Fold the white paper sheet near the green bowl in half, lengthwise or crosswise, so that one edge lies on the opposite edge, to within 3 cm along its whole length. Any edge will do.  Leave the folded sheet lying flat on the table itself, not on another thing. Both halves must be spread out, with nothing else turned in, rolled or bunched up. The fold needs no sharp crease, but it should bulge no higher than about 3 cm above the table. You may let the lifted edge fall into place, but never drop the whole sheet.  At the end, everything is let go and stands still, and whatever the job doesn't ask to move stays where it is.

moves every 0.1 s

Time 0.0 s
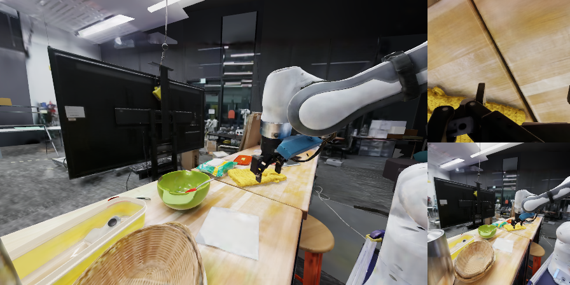C510 R552555370509596527411519460089e638467278

R495500492499504501500
R490500484497509502500
R482500471495516504500
R476499462493520505500
R472497456492522505500
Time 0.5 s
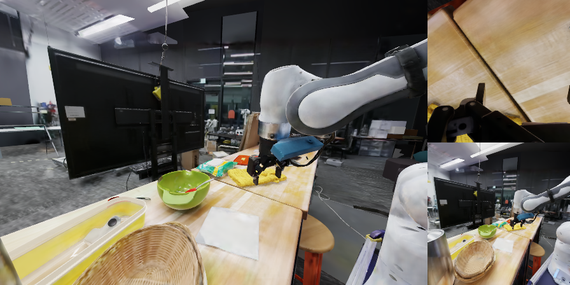C510 R548557363507597522405514472089e638467278

R470496455492524505500
R470496455492524505500
R470497455491525505500
R471497455491525504500
R473497457491523504500
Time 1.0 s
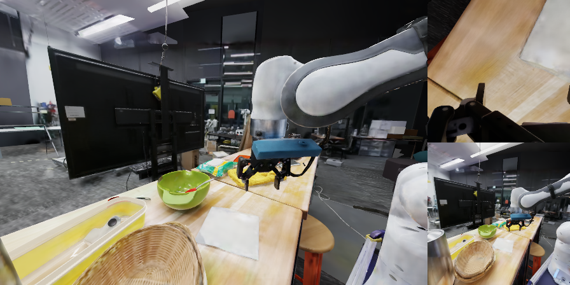C510 R538557348505599512400505500089e635467278

R479497467493518503500
R481496471493515502500
R484496474494514502500
R485496475494513502500
R486497477495511502500
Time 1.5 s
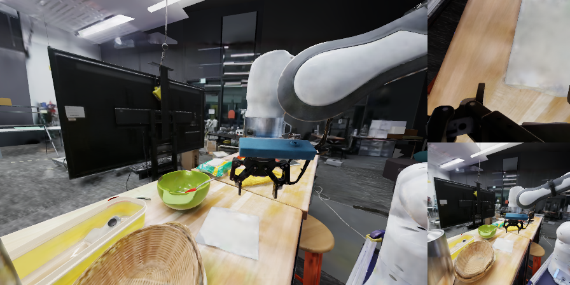C510 R532557340502600506401501516089e634466278

R488497480496509501500
R490497482496508501500
R491496484496507500500
R491496484496507500500
R491496485496506500500
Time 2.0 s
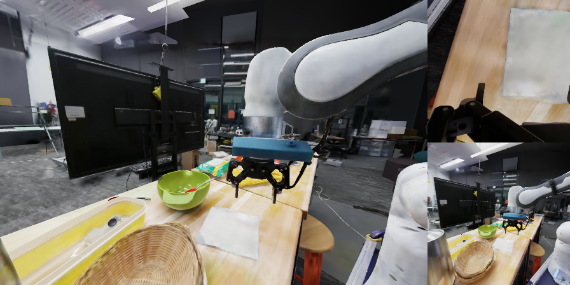C510 R529557335500600503403499525089e634466278

R491497485496506501500
R493497487497505500500
R495497490497504500500
R496496492498502500500
R497496493
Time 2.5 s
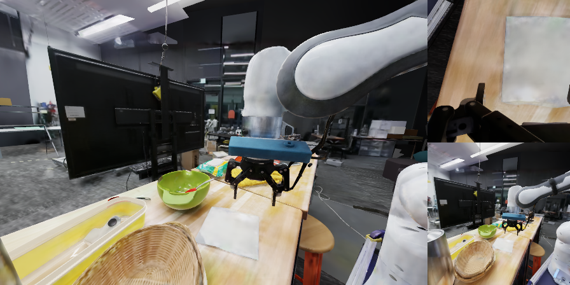C510 R528557334500600502404499529089e633466278

R497496493
R497496493
R497497494
R498498496
R499499498
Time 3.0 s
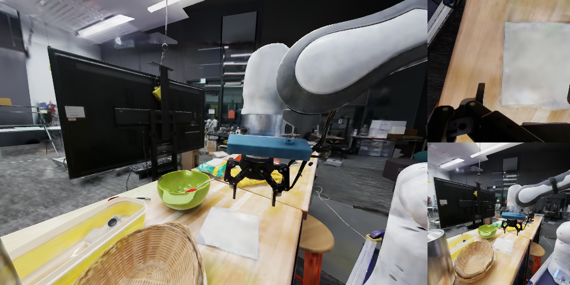C510 R527556332499600501404499529089e633466278

hold
hold
hold
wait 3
R504514499500501500460
R507528497500500500460
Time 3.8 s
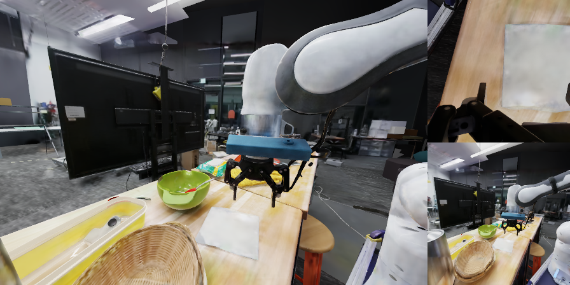C510 R527556331500600500405500530086e633466278

R508534497500500500460
R509538499501500501460
R508536499502500501468
R507532499502500502477
R506527499502499502486
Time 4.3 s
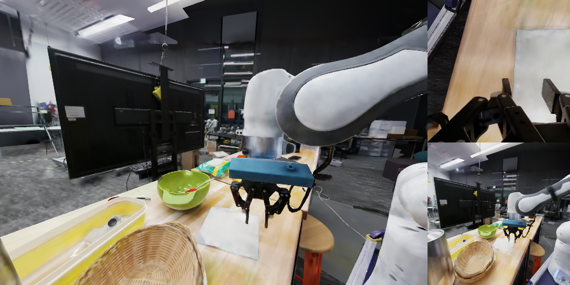C510 R530568329502600499405502531038e631466279

R505523499
R504517500
R503515501
R502514501
R501514501
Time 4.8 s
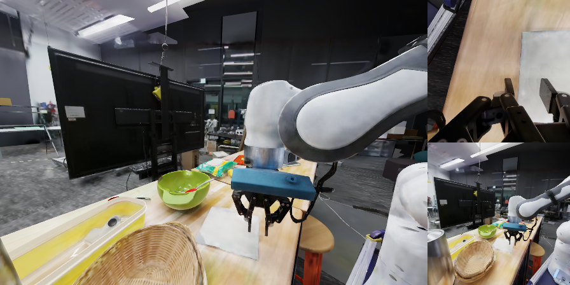C510 R531573329501600499405502531035e631465279

R501515501
R501514501
R502512501
R502510502501499502491
R501507502501499502491
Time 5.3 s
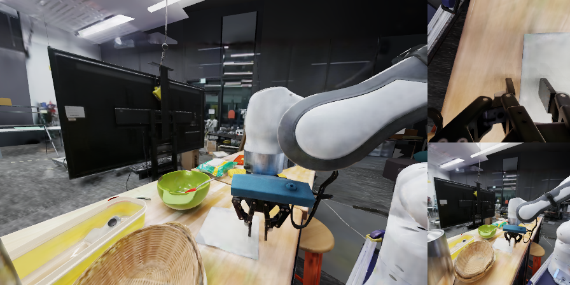C510 R531576329501600499405502531030e630465280

R501506502502499502494
R501505502
R501505502
R502504501
R502503501
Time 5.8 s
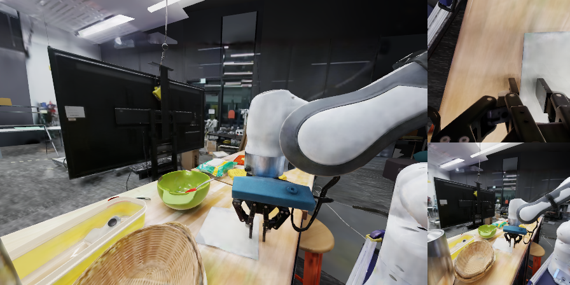C510 R531577329500600500405500531027e630464281

hold
hold
hold
R500498500500500500473
R500498500500500500473
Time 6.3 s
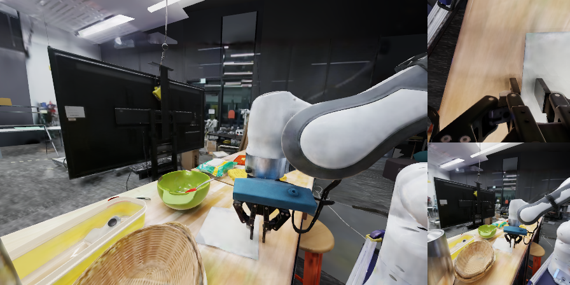C510 R531577329500600500405500530024e630464281

R501498500500500500476
R501498500500500500486
R501499500500499500492
R501499500500499500492
R501500500499499499492
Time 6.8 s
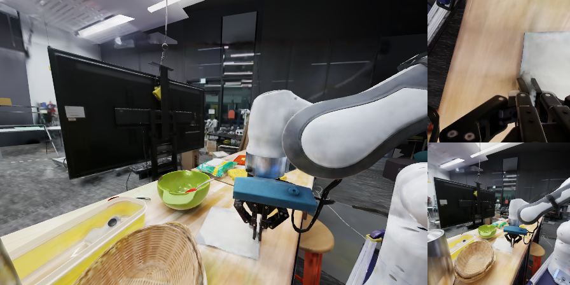C510 R531577329499600501405499530009e631465280

hold
hold
hold
hold
hold
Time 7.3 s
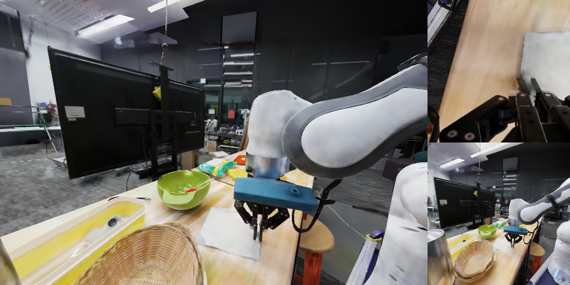C510 R531577329500600500404500530009e631465280

hold
hold
hold
hold
hold
R501493500499500496492
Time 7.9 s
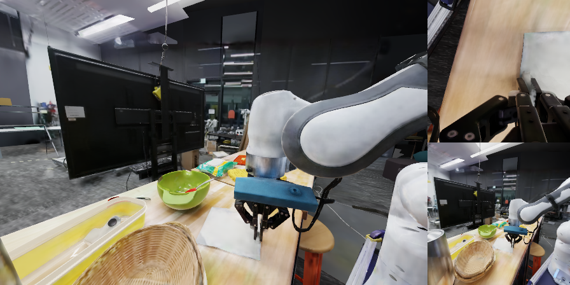C510 R531577329500600500405501530009e630465281

R502486499498500493492
R503467500496500486492
R503452501495500480492
R496442504494501476492
R489439505494502475492
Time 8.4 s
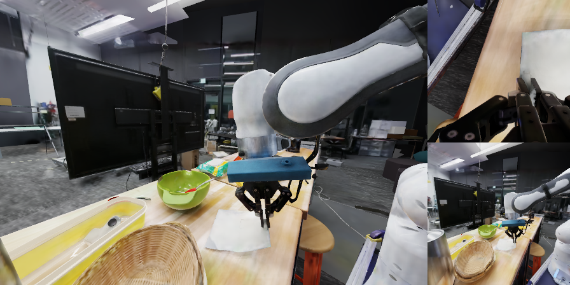C510 R535566328517598494406518527009e627464282

R474450509495502478492
R461462512496502481492
R463478509497502486492
R457494509499502494492
R454505509501501501492
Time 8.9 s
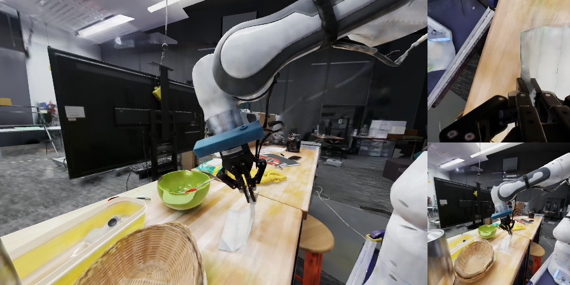C510 R525552332536593487411538526009e610458302

R460507507503501504492
R463513506505501508492
R467517505507501510492
R472518505508501511492
R478519504508501510492
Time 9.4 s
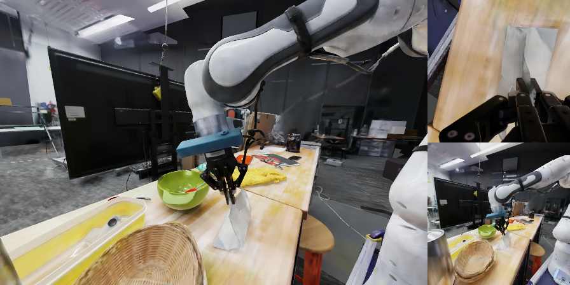C510 R514556335527595487408529527009e606457309

R484519503508501509492
R489517501508501509492
R492515500507501508492
R494513498507501508492
R495511497506501508492
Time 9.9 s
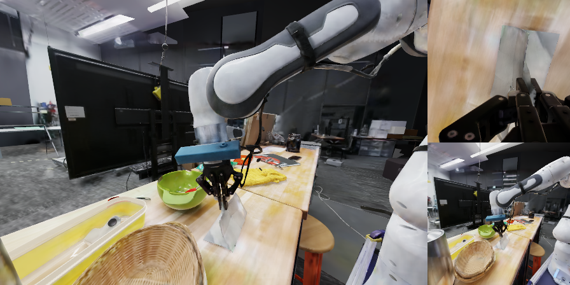C510 R509562338518598491406520529009e606457309

R495510496506501508492
R496509495506500508492
R497506495505500506492
R499503495504500505492
R499501495503500504492
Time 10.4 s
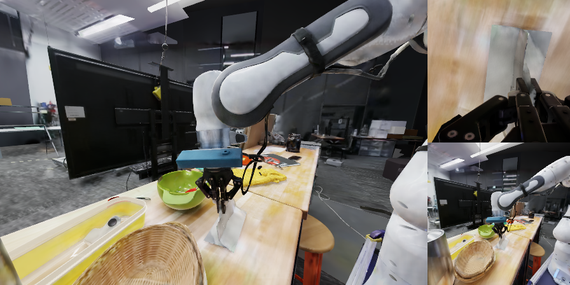C510 R508565338512599494406514530009e607457306

R499500495503500503492
R499500495503500503492
R499500495503499503492
R500501495502499502492
R501500496
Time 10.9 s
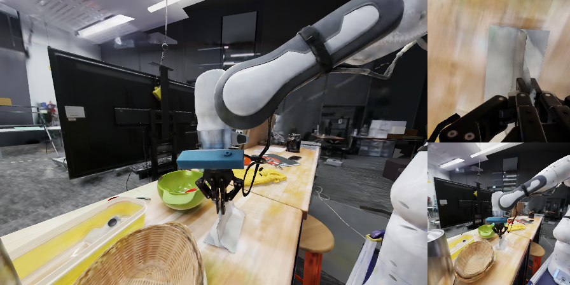C510 R508565337510599496405511530009e608457304

R501500498
hold
hold
hold
hold
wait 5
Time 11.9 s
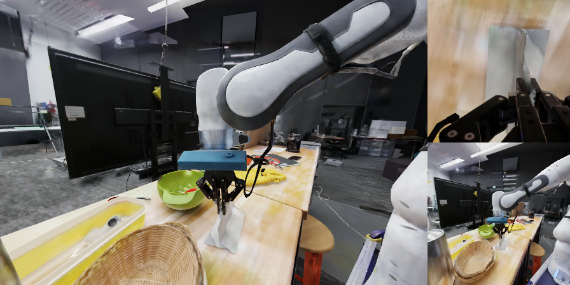C510 R508565337510599497405510529009e609457303

R499501500500501500519
R498500500500501500519
R498500500500500500518
R498500500500500500509
hold
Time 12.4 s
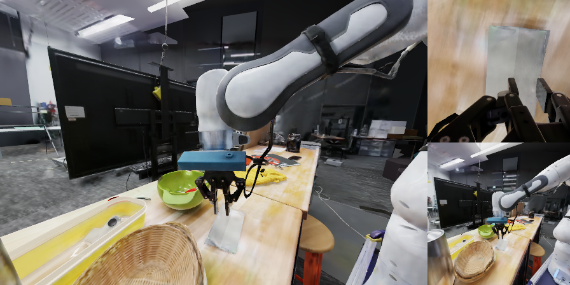C510 R508565337510599497405510530027e609457303

hold
hold
hold
hold
hold
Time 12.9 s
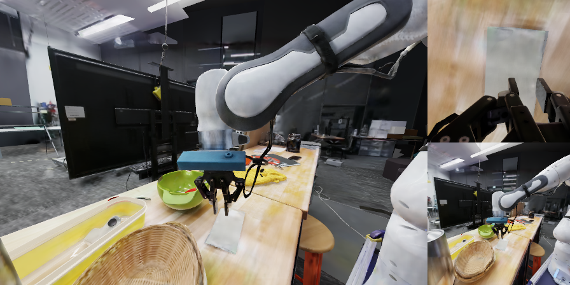C510 R507565337510599497405510529027e609457303

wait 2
R502488500501501502500
R503476500502501504500
R509457498502501506540
R518442496503500507540
R525437493503499507540
R528438491503499507540
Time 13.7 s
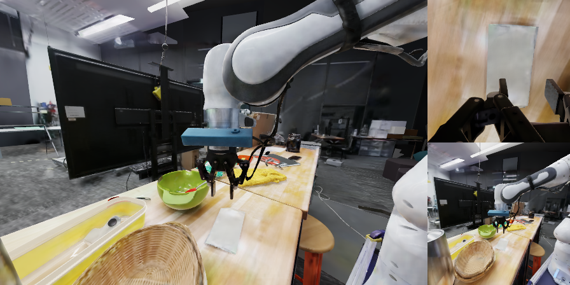C510 R508553337504600498405505531047e615458296

R526452490502499505540
R522465492501499503534
R517481494500499501525
R512491496499498501517
R509496496498498501508
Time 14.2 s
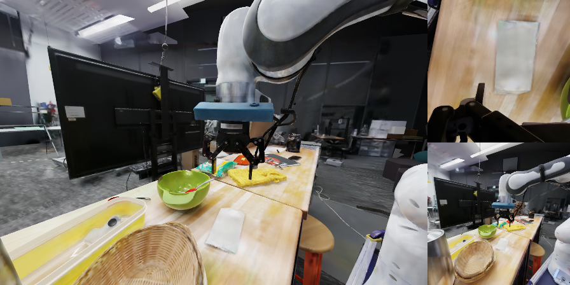C510 R513540335500600502405500531089e623461286

R508498496497499500500
R508498496
R508498496
R506498496
R505499497
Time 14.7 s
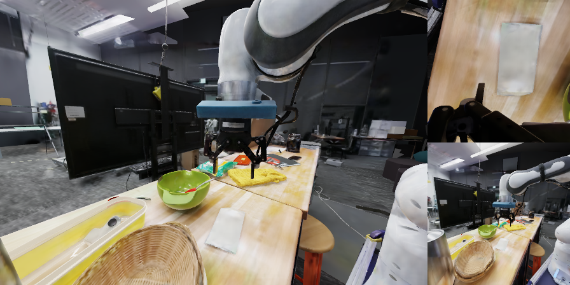C510 R514540335501600500405501531089e624461286

R504500498
R503501499
hold
hold
hold
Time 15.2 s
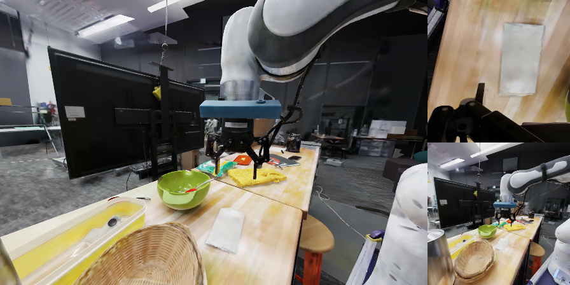C510 R515540334500600500405500530089e625462285

hold
R498500501
R498500501
R498500501
R498500501
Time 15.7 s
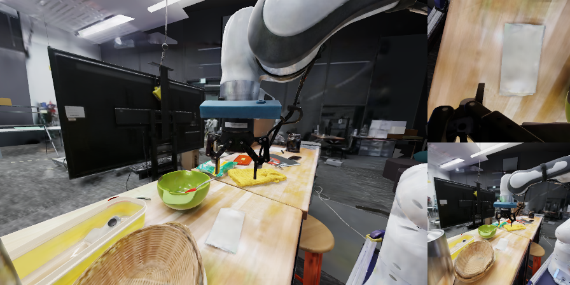C510 R515540334500600500405501530089e625462285

R498500501
R498500501
R498500501
R498500501
R498500501
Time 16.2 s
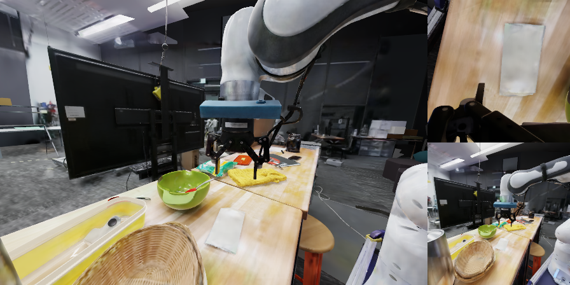C510 R515540334500600500405501530089e625462285

R498500501
R498500501
R498500501
